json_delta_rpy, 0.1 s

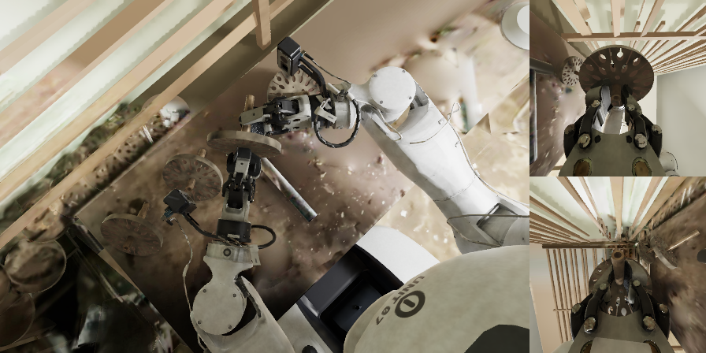R 461 -46 214, 58 81 -1, 0 -1 -100, 16. L 416 -3 213, 64 -77 2, -2 2 100, 16. Camera 255 58 849, 17 -10 -98, -68 -73 -5

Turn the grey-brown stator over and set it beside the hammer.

{"right": {"position": {"x": -0.9, "y": -0.6, "z": 0.3}, "grip": 0.35}, "left": {"grip": 0.00}}
